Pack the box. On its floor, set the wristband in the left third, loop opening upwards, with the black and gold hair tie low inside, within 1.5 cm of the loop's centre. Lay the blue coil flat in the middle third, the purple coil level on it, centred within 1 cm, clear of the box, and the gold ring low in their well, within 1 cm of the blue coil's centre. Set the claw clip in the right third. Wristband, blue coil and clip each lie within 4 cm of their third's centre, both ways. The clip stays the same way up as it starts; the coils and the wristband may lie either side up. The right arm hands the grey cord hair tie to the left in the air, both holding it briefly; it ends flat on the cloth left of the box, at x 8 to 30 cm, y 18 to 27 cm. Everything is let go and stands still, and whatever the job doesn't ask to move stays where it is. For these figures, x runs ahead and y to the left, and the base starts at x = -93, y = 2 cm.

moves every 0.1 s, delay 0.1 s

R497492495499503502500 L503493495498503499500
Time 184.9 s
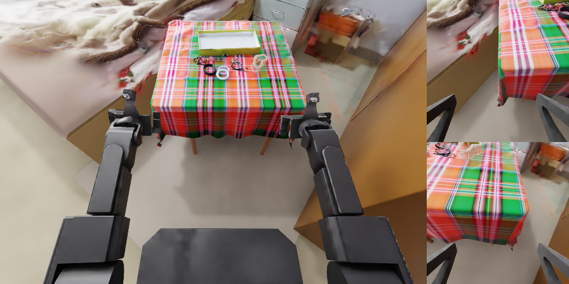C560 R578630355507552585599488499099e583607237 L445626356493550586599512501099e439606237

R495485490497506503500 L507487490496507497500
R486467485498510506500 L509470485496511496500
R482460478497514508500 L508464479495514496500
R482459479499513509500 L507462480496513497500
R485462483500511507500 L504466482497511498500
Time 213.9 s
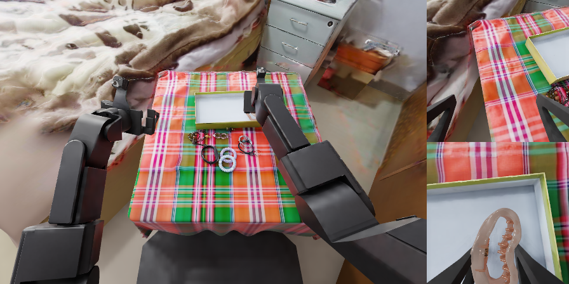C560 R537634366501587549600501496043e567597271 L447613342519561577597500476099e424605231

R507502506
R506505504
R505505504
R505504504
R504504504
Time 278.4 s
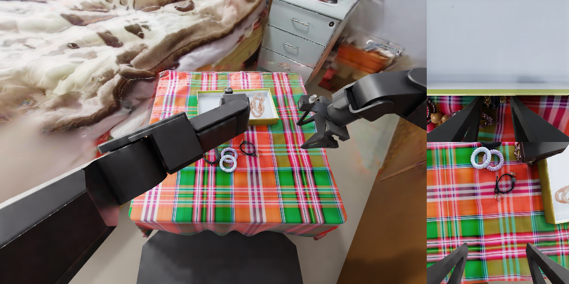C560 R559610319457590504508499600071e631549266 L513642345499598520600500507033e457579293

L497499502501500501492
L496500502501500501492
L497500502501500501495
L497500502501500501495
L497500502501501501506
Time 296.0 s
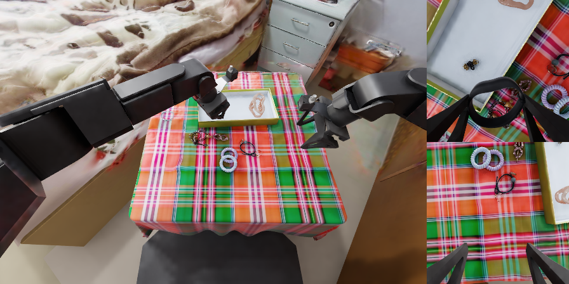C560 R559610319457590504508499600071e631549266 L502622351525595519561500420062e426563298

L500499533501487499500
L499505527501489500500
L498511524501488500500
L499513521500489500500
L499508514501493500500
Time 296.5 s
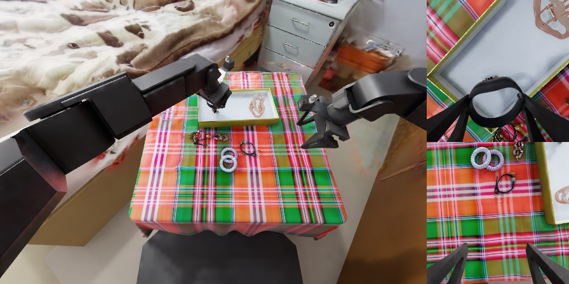C560 R559610319457590504508499600071e631549266 L503626363521595524576500435062e435564301

L497508509501496500500
L497509505
L498510503
L500509502
L500510500
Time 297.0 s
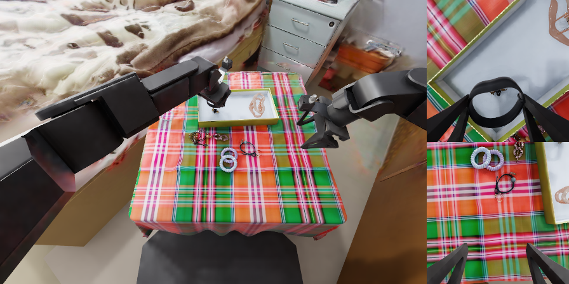C560 R559610319457590504508499600071e631549266 L502629367520594527579501439062e438564302

L499511499
L499512499
L499511499
L499507499
L499505498
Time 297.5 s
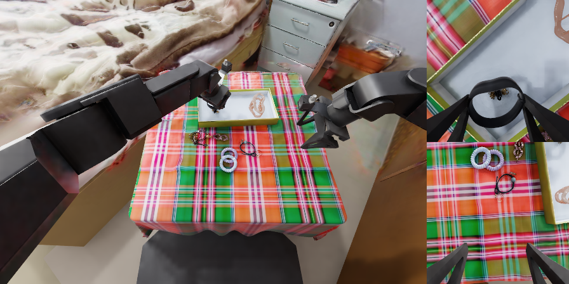C560 R559610319457590504508499600071e631549266 L502632368520594527579501439062e439565301

L500504499
L500504499
L500504499
L500503499
L500503498
L500503498
L500502499
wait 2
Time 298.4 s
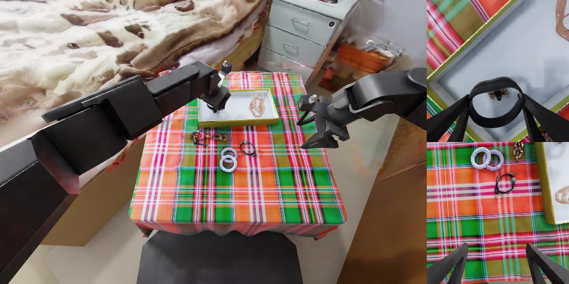C560 R559610319457590504508499600071e631549266 L502633367520594527579501439062e440565301

L500506500
L500511500
L499511499
L499511498
L499510499
L499510499
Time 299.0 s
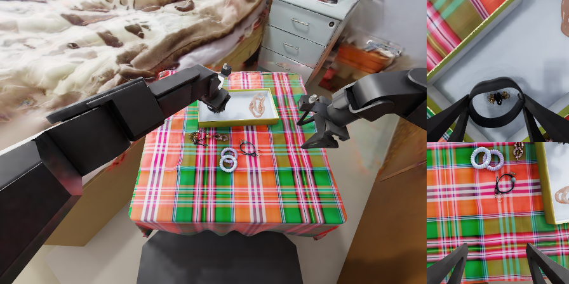C560 R559610319457590504508499600071e631549266 L502636368520594527579501439062e441566301

L499511499
L499511499
L499510498
L499507498
L499504498
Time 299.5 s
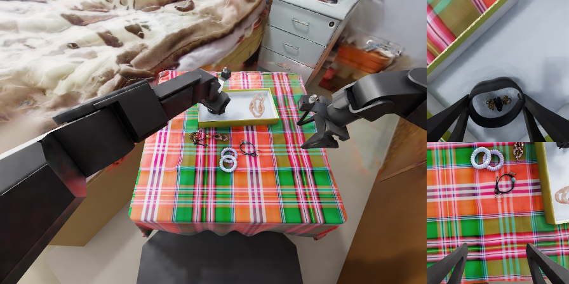C560 R559610319457590504508499600071e631549266 L503639368520594527579501439062e443567301

L499502499
hold
hold
hold
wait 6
L500500500500500500520
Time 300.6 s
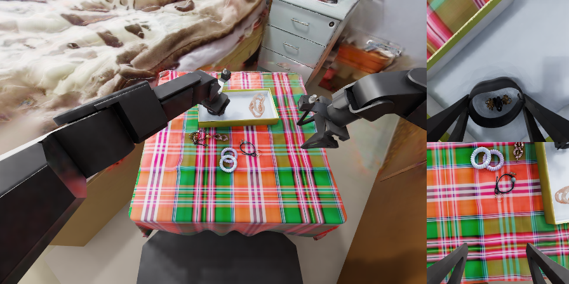C560 R559610319457590504508499600071e631549266 L502640367520594527579501439062e443567301

L500500500500500500520
L500500500500500500513
hold
hold
hold
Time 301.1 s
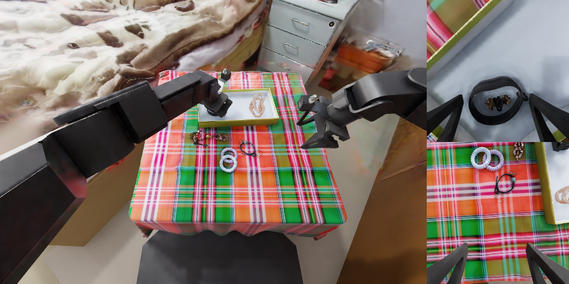C560 R559610319457590504508499600071e631549266 L502640367520594527579501439081e443567301

hold
R494503501500500497500 L498492503
R487506502500500495500 L496484505
R473511500499499493495 L496469505
R462513501499497491495 L496456504503502498500
R466507501499496495492 L499458507505503496500
R469508503500497495492 L493461502505503496500
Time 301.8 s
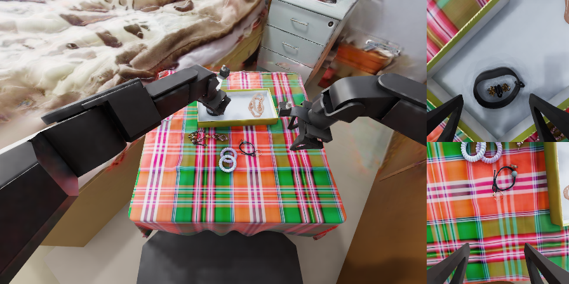C560 R552616319470595503510500599065e625553272 L500634366518595525579501438081e438566300

R474514505500499490492 L484465493503502497500
R467516503499498490492 L480465491504503496500
R472520503499498493492 L478470488504503496500
R484525504500499494492 L477475483504504496500
R493528503499501493492 L475481480503504496500e462504478
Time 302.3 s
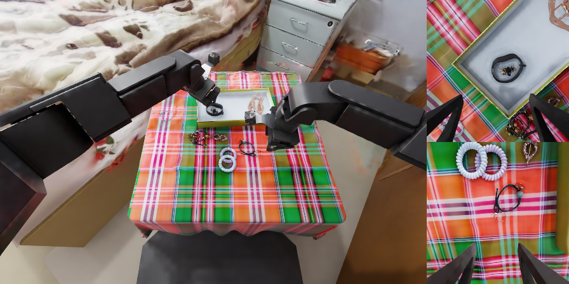C560 R540622320483598502508500600050e614560281 L492621364522593529577502436081e425563298

R495525500499500496492e487504509 L473486479502503496500e463505476
R495524497499499499494e491503507 L473487480503503496500
R501521498 L472486481504503497500
R499511501 L472487483503503497500
R496505499 L478490483503503497500
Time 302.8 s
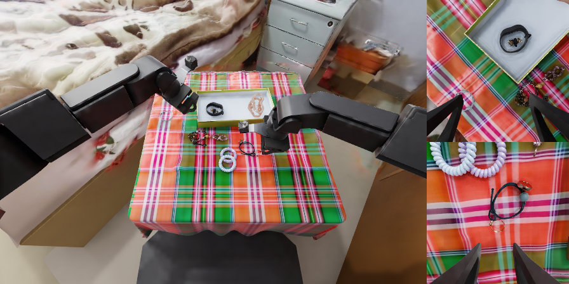C560 R540633322489599502509499600039e609562284 L476617354527591531574501432081e406563286

R495502499 L481492486503502497500
R496502499 L485492488502502498500
R496502499 L489492492
R496502499 L493491494502502498500
R496502499 L494492494502502498500
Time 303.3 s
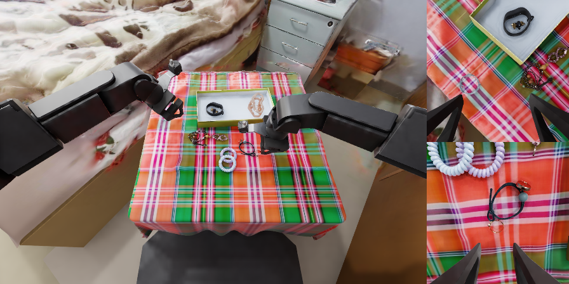C560 R540633322489599502509499600039e609562284 L468616349529590533572502431081e397562280

R496502499 L491494494
R497502499 L492494494
L494493495501501498500
Re500496503 L495493495
Re500495504 L493493495
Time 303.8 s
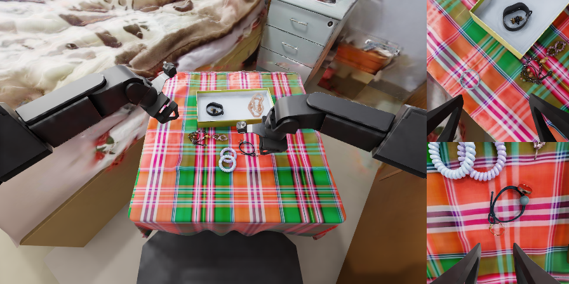C560 R538634321488599502509499600039e608563285 L465616347531589533571501430081e394561277

L496493496
R501495505 L499494498
R501496504 L501493499
R501497503 L501494499
R501497503 L501494499
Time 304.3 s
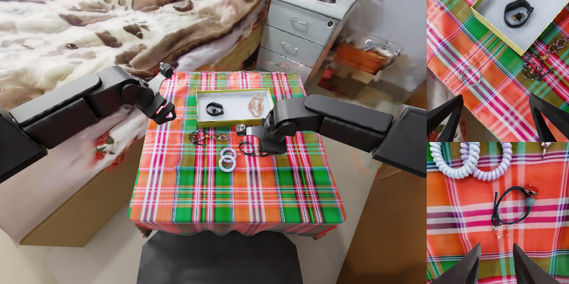C560 R538635320489599501508500600039e608562285 L463616346531589533571501430081e393560276

R501497503 L501493499
R501497503 L501494499
R501498502 L501494499
R502499501 L501494499
L501493499
L501494499
L500495499
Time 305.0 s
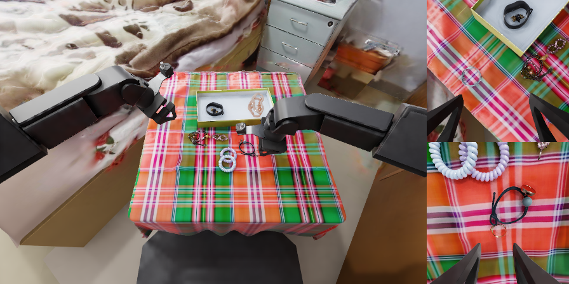C560 R538635321489599501508499600039e608562285 L463616346531589533571501430081e393560276

L499496499
L499496499
L499496499
L499496499
L499496499
L499497499
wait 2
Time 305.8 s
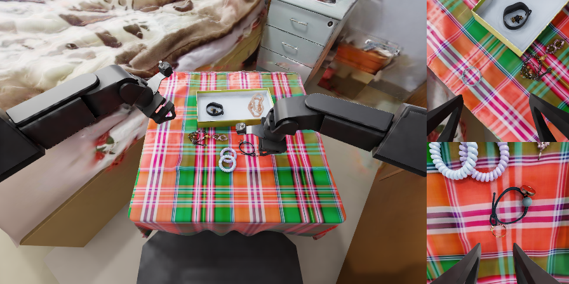C560 R538635321489599501508499600039e608562285 L463615345532589534571501430081e392560275

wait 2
R499504501
R498508501
R499511501
R498510499
R496510497
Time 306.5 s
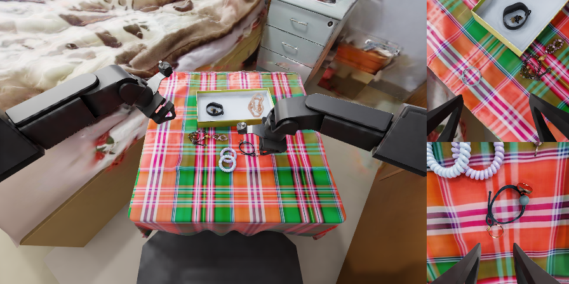C560 R539636322489599502509499600039e608562285 L463615345532589534571501429081e392560275

R494511497
R495512497
R496512496
R496509494
R495508493
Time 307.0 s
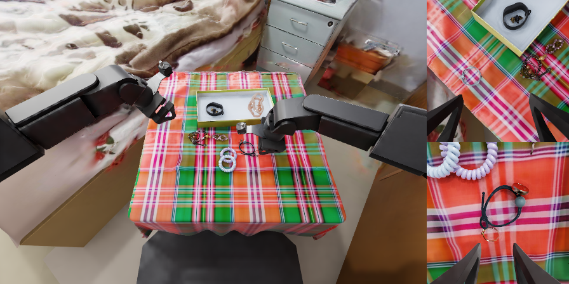C560 R539638324488599503510498600039e607562286 L463615345532589534571501429081e392560275

R495507493
R495507493
R495507493
R495507493
R496505494
R499503498
hold
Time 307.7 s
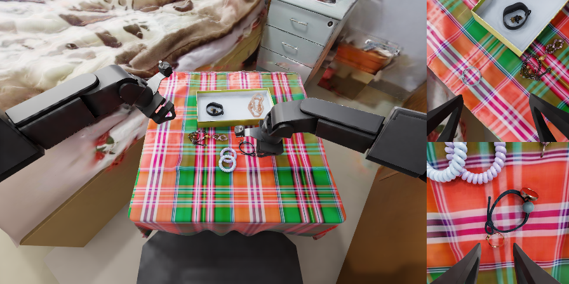C560 R538640322488599502509499600039e606564286 L463615345532589534571501429081e392560275

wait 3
R498503499
R498506498
R498505498
R500506499
R500506500
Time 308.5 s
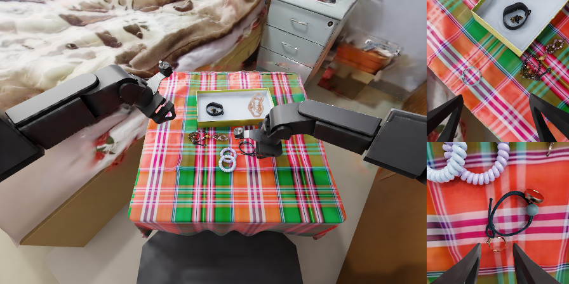C560 R537641322489599502508499600039e605564286 L463615345532589534571501429081e392560275

R500505499
R500503499
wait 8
R500502499
hold
hold
hold
R500502499499501500495
R500502499499501500495
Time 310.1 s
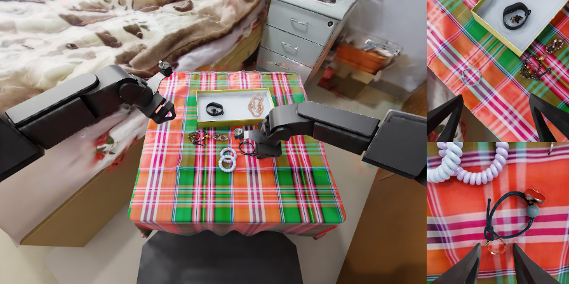C560 R538642322489599502509499600039e605565286 L463615345532589534571501429081e392560275

R500502500499501500492
R500502500500501500492
R501502501500501500492
R501501500500501500492
R501501501500501500492
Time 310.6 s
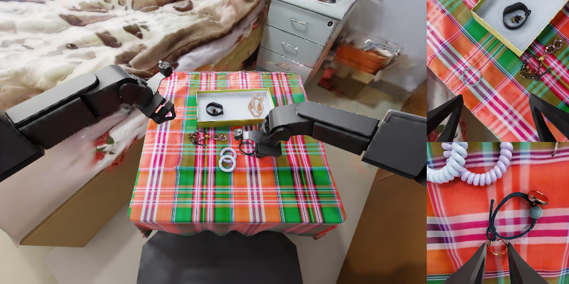C560 R537642321488599501508500600024e605565286 L463615345532589534571501429081e392560275

R502501501500501499492
R502501501500501499492
R501501501500501500495
R501501501500501500495
R502501501500501500506
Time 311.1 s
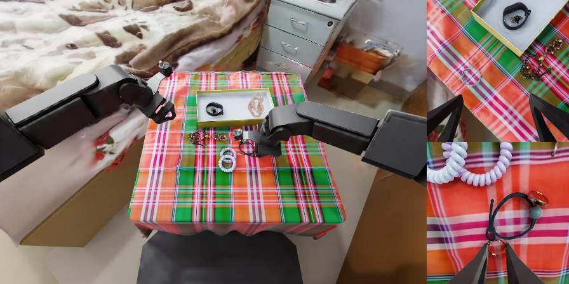C560 R537642321488599501508500600021e605565286 L463615345532589534571501429081e392560275

hold
hold
R502501501
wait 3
R502501500
R502501500
R502501500
hold
R502501500
R502501500
R504499501
R507498502
R507489502
R505480503
R503465507501502500500
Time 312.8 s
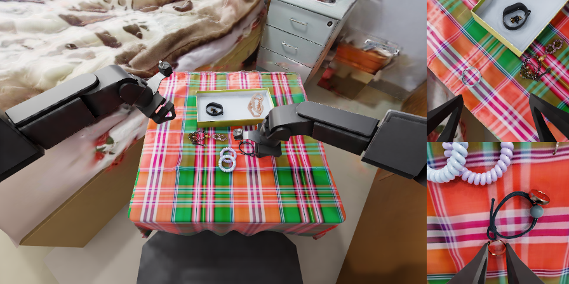C560 R537642321489599500508501600021e605565286 L463615345532589534571501429081e392560275

R502452512502503501500
R495453528505504503500
R492465536505505503500
R490474535502506503500
R486482538502506503500
